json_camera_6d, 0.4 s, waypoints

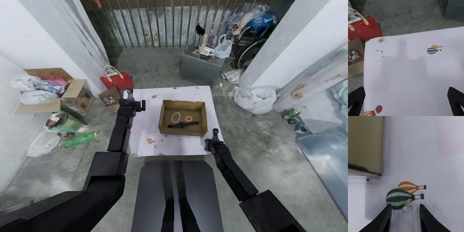R 241 178 661, 3 -1 100, 100 6 -3, 33. L -252 -96 636, -10 -46 88, 99 5 14, 99. Base. Camera 688, 0 -50 -87
{"right": {"position": [0.241, 0.178, 0.661], "rotation": [0.060, -0.998, -0.013, 0.998, 0.061, -0.031], "gripper": 0.033}, "left": {"position": [-0.252, -0.096, 0.636], "rotation": [0.105, -0.885, -0.454, 0.990, 0.048, 0.135], "gripper": 0.099}, "base": [0.000, 0.000, 0.000]}

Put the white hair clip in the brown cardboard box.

{"right": {"position": [0.242, 0.179, 0.663], "rotation": [0.063, -0.998, -0.010, 0.998, 0.063, -0.032], "gripper": 0.034}, "left": {"position": [-0.252, -0.096, 0.636], "rotation": [0.104, -0.886, -0.452, 0.990, 0.047, 0.135], "gripper": 0.099}, "base": [0.000, 0.000, 0.000]}
